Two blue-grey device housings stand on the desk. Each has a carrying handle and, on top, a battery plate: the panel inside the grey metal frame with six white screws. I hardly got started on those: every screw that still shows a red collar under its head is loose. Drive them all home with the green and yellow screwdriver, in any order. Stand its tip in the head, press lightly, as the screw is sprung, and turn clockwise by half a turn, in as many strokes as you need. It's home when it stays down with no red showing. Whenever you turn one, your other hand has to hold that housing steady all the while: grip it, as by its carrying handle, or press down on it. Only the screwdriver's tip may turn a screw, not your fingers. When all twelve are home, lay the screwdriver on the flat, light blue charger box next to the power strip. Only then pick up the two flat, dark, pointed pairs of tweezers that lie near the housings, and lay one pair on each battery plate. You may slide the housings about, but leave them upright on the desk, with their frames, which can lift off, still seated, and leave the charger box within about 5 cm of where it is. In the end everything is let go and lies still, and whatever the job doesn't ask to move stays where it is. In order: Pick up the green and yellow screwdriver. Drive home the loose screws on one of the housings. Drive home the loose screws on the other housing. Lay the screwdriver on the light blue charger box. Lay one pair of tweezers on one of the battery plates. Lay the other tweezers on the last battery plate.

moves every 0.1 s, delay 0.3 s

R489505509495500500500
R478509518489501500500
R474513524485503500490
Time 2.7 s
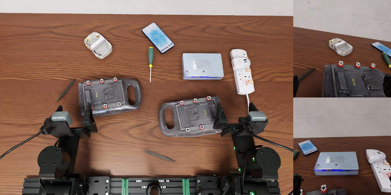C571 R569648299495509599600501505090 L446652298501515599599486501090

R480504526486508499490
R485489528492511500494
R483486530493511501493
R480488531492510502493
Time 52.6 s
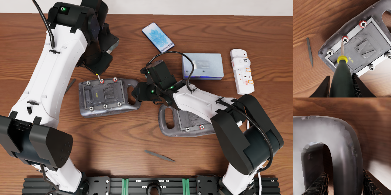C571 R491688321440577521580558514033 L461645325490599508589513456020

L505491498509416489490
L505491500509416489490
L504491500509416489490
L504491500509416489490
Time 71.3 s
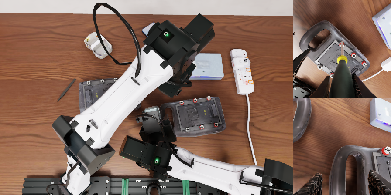C571 R512670293511562577592464516046 L522637309517598509560482578020

L518516497497497500490
L518516497497497500490
L518516498497497500490
L515516499497498501490
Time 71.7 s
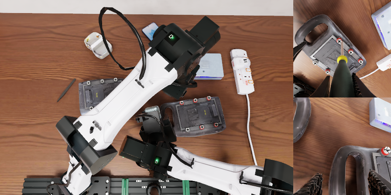C571 R512670293511562577592464516046 L525637308519598510555482582020

L513515500497500502490
L511515500497501502490
L509516499497501502490
L508517498497502503490
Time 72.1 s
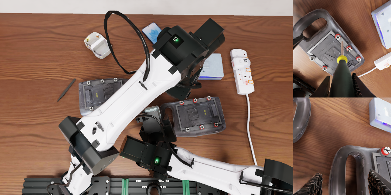C571 R512670293511562577592464516046 L527637307520598510552481584020

L507517497497502503490
L506515498497502503490
L503510499
L501505500
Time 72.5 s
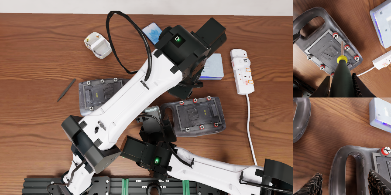C571 R512670293511562577592464516046 L529638307520597510551481584020

hold
hold
hold
R501513501 L500505498497493501490
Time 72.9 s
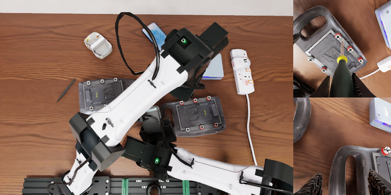C571 R512670293511562577592464516046 L530641307518598507552484584020

R502527503500500501500 L501510496495485502490
R503524502 L501510497495486502490
R507524504 L501510498496490502490
R505520508 L499509500498494502490
R506522509 L498508500499496501490
R509521508499501497500 L497509499499498502490
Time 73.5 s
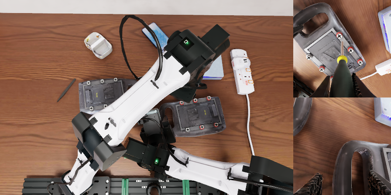C571 R512677293509562578592465516046 L531643306517598506545487588020

R506515507 L498506500
R506512507
R505509508
R506509507
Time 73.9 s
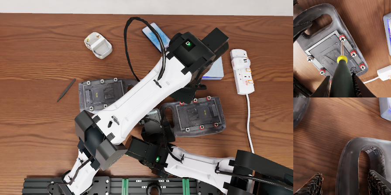C571 R513683295509562578592465516046 L530646306515599504543490590020

R505510507
R506511507
R507513506 L499498500
R508512504497501499500 L499497500
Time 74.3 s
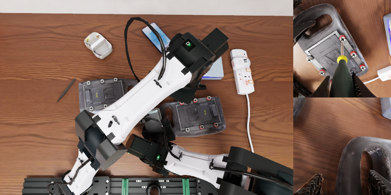C571 R513685296509561579592465516046 L531646306515599504542490590020

R506509503497501499500 L499496500
R501504502 L499496500
R501502503 L499496500
R501502504 L499496500
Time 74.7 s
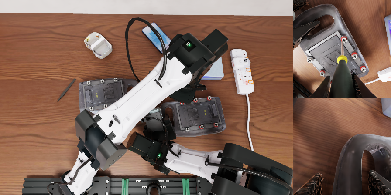C571 R515688297510561578592464516046 L530647306514599504542491590020

R501501504 L499496500
R500501503 L499496500
L500497500
hold
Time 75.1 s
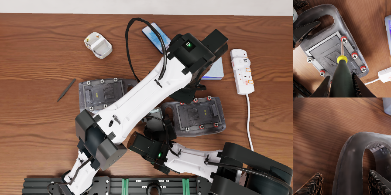C571 R515689297510562578592464516046 L530647306514599504542491590020

R499499501
R499498501
R499499501501500501460
R499498501501500501460
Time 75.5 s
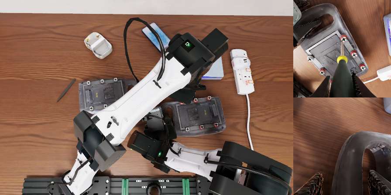C571 R515689298511563577592464516046 L530646306515599504542490590020

R497499499500499501468
R498500499500499500467
R498500499500499500467
hold
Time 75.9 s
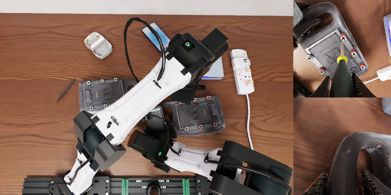C571 R515689298511562578592465515034 L530646306515599504542490590020

hold
hold
hold
L499500502500499500490
L497500504
L497500504
L498500503
L499500502
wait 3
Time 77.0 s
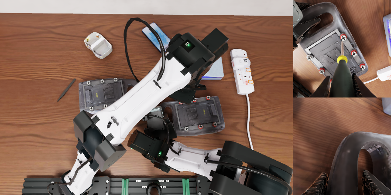C571 R515689298511562578592465515034 L530646306515599505542489590020

hold
hold
hold
L499502501
hold
L499502501
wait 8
L499501501499499500490
L497501502
L498501502
hold
hold
L501501499
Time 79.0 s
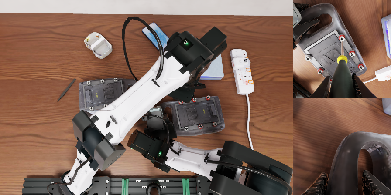C571 R515689298511562578592465515034 L530645307515599505540489591020

L501501499
L501501499
L502501499
L501501499
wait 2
L501503500
L501506500
L501508500499500502490
L501509499
L501510499498500502490
L501509499
L501510499498500502490
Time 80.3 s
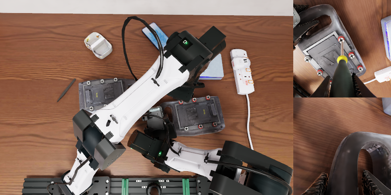C571 R515689298511562578592465515034 L530646308515599505540490591020

L501512499498500503490
L500517499497500504490
L499521498496500505490
L498521497496500505490
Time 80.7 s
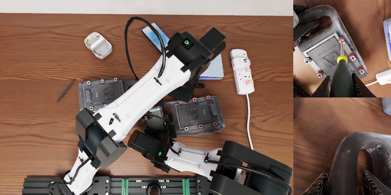C571 R515689298511562578592465515034 L530648308514599504540491591020

L497523496495500505490
L496523496498523506490
L496523496501547507490
L496523496504566507490
L495523496505576508490
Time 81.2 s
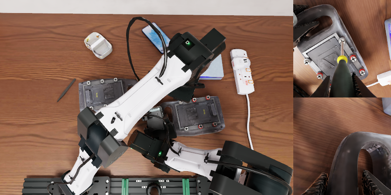C571 R515689298511562578592465515034 L530649308514599503542492590020

L495524496505581508490
L495523496506584508490
L496523496506585508490
L496523496506585508490
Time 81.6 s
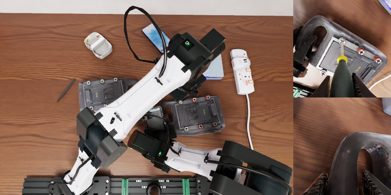C571 R515689298511562578592465515034 L530649307513599503579488560020

L496523497506586508490
L496523497506586508490
L496523497506586508490
L496523498506586508490
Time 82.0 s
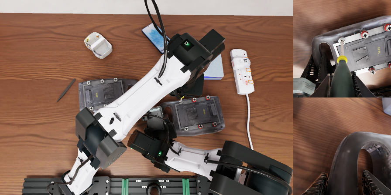C571 R515689298511562578592465515034 L530649306513599503596489473020

L496523498506586508490
L496523498506585508490
L497523498506585508490
L497523498506585508490
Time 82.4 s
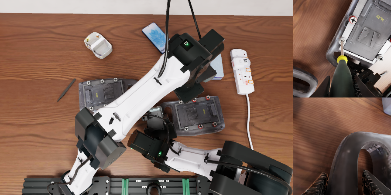C571 R515689298511562578592465515034 L529649306512599504544498410020

L497523498506586508490
L498523498506586508490
L498523497504576508490
L498523497503566508490
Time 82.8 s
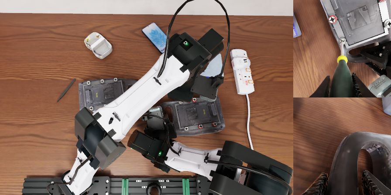C571 R515689298511562578592465515034 L528649306513599505465509407020

L497511496504544505490
L497498496504526501490
L495487494504513498490
L494475493506507495490
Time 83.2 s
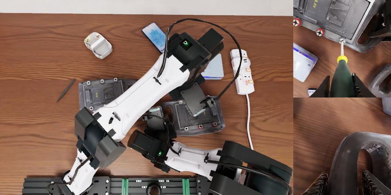C571 R515689298511562578592465515034 L528649307513599505412514454020

L506476494505502494490
L517479495505500494490
L519484497504499494490
L521491496502498496490
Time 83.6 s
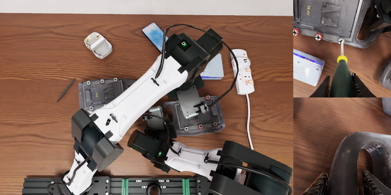C571 R515689298511562578592465515034 L527648307514599506406516468020

L520498497500497497490
L519500497500497498490
L516499496500497498490
L515497496500497498490
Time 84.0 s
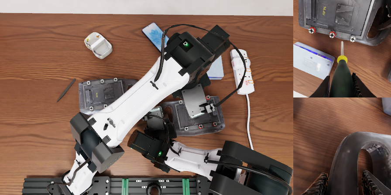C571 R515689298511562578592465515034 L531643307520597510407522470020

L513497497500497498490
L510497497500497498490
L507498497495475496490
L505497497489452494490
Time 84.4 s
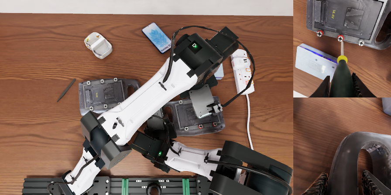C571 R515689298511562578592465515034 L537644307521597511408524469020

L504497496485434492490
L504497497483425491490
L504498496482420490490
L504498497481418490490
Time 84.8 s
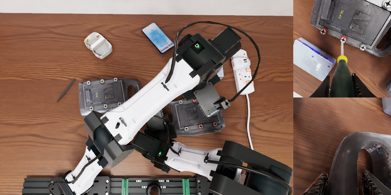C571 R515689298511562578592465515034 L538644307521597511415524453020

L504498497481417490490
L504498497481416490490
L504498497481416490490
L504497497481416490490
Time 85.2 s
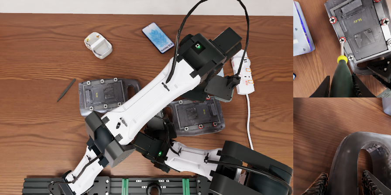C571 R515689298511562578592465515034 L538644306520597510471516406020

L504497497481416489490
L504497497481416489490
L504497496481416489490
L504497497481416489490
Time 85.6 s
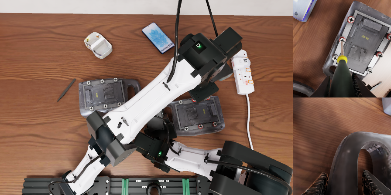C571 R515689298511562578592465515034 L539644307520598509558496419020

L504497497481416489490
L504497497481416489490
L504497497481416489490
L504497497481416489490
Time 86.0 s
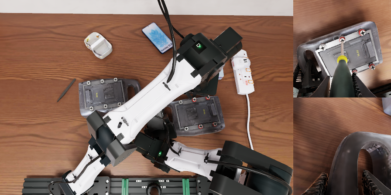C571 R515689298511562578592465515034 L539644307520598509597481487020

L504500498485433491490
L504503498489450493490
L503505497492466495490
L501501495495479496490
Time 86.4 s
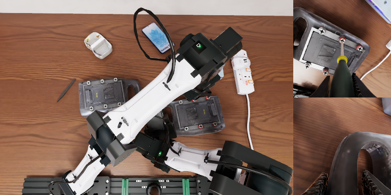C571 R515689298511562578592465515034 L540644308521597509575478563020

L500494495498488497490
L499490495500493497490
L499490495500496498490
L499490495501497498490
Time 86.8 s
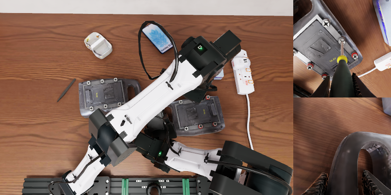C571 R515689298511562578592465515034 L540648308521598508549483586020

L500491496
L499492496
L500494497
L501494498
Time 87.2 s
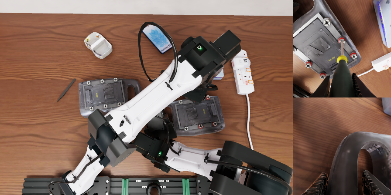C571 R515689298511562578592465515034 L540647308521597508545483587020

L501495499
L500496501
L500498501
L500498501
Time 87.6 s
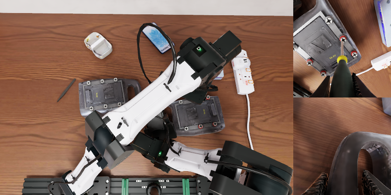C571 R515689298511562578592465515034 L540646307522597509544482588020

L500498501
hold
hold
hold
hold
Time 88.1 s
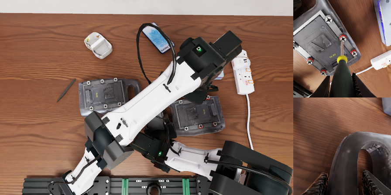C571 R515689298511562578592465515034 L540646307522597509544482588020

L500497501
L500494501
L500494503
L499499504
L498507504
L498510502498501502490
L498510500498501503490
L498510500498501503490
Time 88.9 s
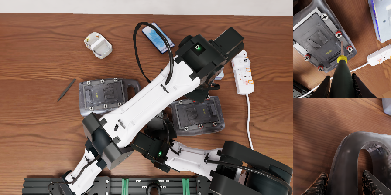C571 R515689298511562578592465515034 L541642308525596511543479588020

L498510500498501503490
L498510500498501503490
L499510500498501503490
L499510500498501502490
L500509501
L499510500498500502490
L500508501
L500506501
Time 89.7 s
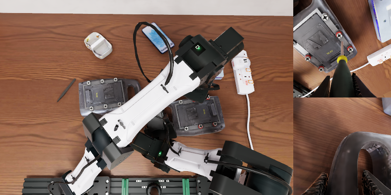C571 R515689298511562578592465515034 L541642308524596511544479587020

L500504501
hold
hold
hold
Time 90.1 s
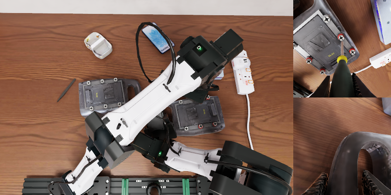C571 R515689298511562578592465515034 L541644307523597510545481587020

L499499501
L498499502
L498499502
L499498501
L500498500
L501497499
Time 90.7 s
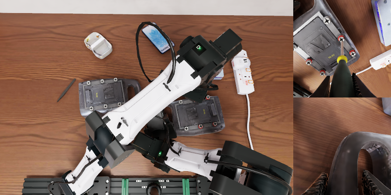C571 R515689298511562578592465515034 L540645308522597509544482588020

L501497499
L501496500
L501497500
L501497500
L501497500
L501497500
L501497500
L501497500
L501497500
L501497500
L501497500
L501497500
L501497500
L501497500
L501497500
L501497500
L501497500
L500498500
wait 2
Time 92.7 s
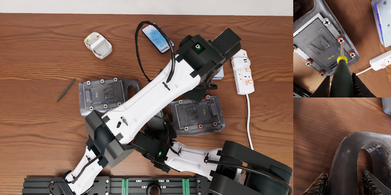C571 R515689298511562578592465515034 L540645308522597509544481588020

hold
L500500498
L500500497
L500501497
L500501497
L499501497
L499501497
L499500497
L500498498
L500497499
hold
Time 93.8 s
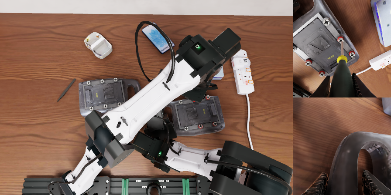C571 R515689298511562578592465515034 L540645308522597509545481588020

hold
hold
hold
hold
